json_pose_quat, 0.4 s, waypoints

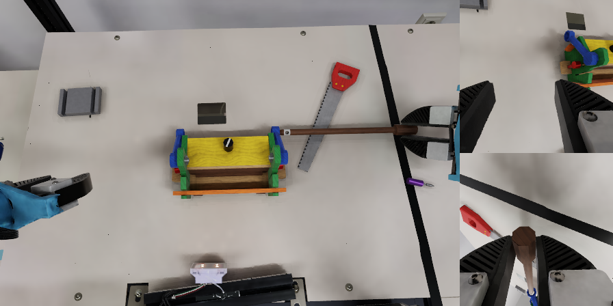R 349 -388 47, 44 49 -75, -87 1 -50, 20. L 231 204 164, 51 -33 -79, -9 -94 33, 60. Camera 105 -31 619, 34 -1 -94, -3 -100 0
{"right": {"position": [0.349, -0.388, 0.047], "rotation": [0.352, -0.705, 0.616, -0.003], "gripper": 0.020}, "left": {"position": [0.231, 0.204, 0.164], "rotation": [0.174, 0.947, 0.003, 0.271], "gripper": 0.060}}

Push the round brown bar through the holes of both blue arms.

{"right": {"position": [0.349, -0.378, 0.047], "gripper": 0.000}}
